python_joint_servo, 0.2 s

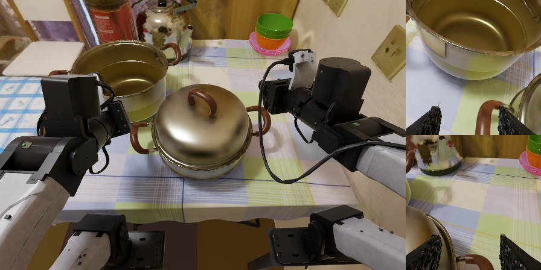R joints 13 53 31 3 -4 5, 329 -141 212, 90 28 -33, 26 -96 -11, 49. L joints -4 39 34 -31 -11 -17, 261 243 187, 81 13 -57, 24 -96 13, 49. Camera -71 39 558, 59 -2 -81, -2 -100 1
right.servo_j([0.231, 0.926, 0.533, 0.059, -0.074, 0.092])
right.gripper.move(0.049)
left.servo_j([-0.073, 0.673, 0.596, -0.536, -0.191, -0.295])
left.gripper.move(0.049)

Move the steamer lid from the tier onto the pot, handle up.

right.servo_j([0.203, 0.862, 0.677, -0.161, -0.336, -0.037])
right.gripper.move(0.050)
left.servo_j([0.238, 0.552, 0.668, -0.688, 0.114, 0.028])
left.gripper.move(0.050)
